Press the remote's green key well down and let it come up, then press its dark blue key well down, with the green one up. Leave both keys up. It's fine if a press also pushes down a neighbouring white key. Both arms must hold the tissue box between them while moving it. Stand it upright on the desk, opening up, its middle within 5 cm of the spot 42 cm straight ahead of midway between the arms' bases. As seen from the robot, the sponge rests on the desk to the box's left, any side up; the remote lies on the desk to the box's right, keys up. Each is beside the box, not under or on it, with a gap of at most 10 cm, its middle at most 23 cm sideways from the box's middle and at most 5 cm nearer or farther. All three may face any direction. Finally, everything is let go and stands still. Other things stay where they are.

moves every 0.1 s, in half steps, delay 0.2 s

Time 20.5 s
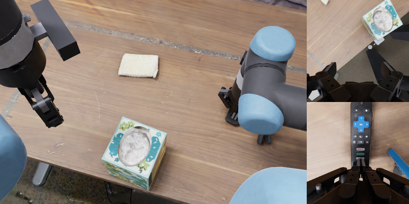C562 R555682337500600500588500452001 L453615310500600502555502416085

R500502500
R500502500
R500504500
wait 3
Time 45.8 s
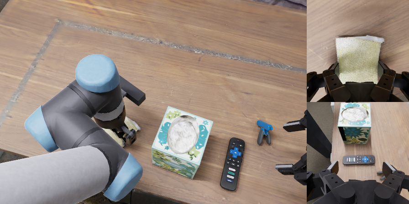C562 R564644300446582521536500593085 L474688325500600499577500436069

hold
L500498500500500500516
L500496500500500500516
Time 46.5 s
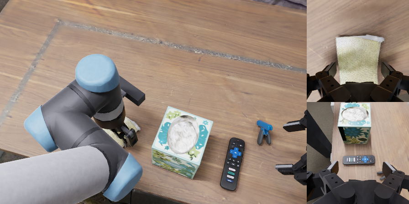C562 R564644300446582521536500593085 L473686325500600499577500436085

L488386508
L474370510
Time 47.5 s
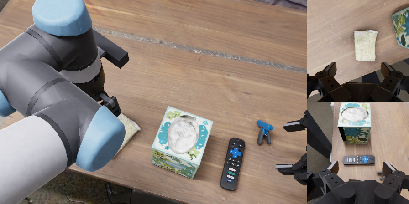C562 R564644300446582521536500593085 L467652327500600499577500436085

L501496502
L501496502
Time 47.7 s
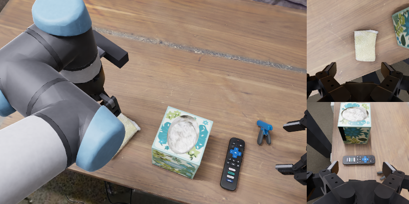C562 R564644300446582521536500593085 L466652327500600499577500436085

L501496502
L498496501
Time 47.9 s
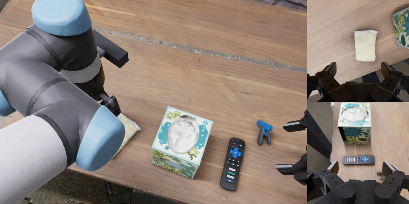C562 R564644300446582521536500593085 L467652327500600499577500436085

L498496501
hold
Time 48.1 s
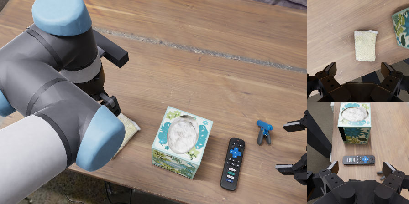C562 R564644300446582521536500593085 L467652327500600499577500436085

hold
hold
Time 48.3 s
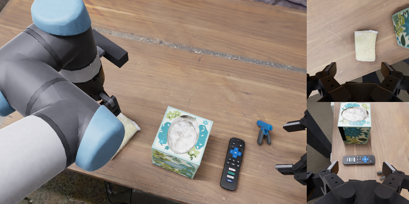C562 R564644300446582521536500593085 L466652327500600499577500436085

hold
hold
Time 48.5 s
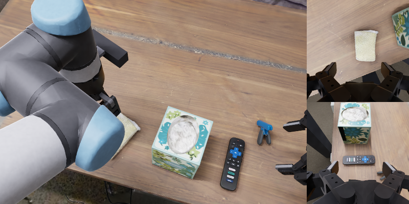C562 R564644300446582521536500593085 L466652327500600499577500436085

hold
hold
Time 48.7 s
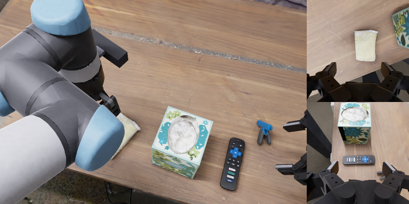C562 R564644300446582521536500593085 L466652327500600499577500436085

done
